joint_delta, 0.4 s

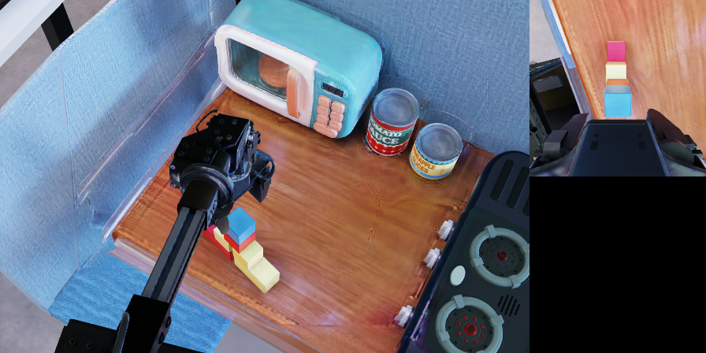R joints 19 -5 24 -1 71 -58, 248 89 163, 0 0 -100, 98 -22 0, 50. Camera -14 -125 870, 39 26 -88, 55 -83 0

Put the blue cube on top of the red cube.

R497495495510505493501
